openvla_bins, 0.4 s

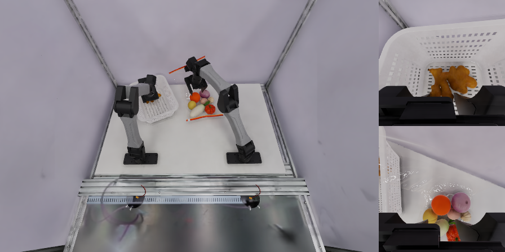R 51 -223 1111, -10 23 97, 93 -33 17, 73. L -285 -181 1194, -32 -2 95, 90 -31 30, 58. Camera 955, -2 -51 -86

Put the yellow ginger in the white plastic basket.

128 128 128 128 128 128 252 128 128 128 128 128 128 87
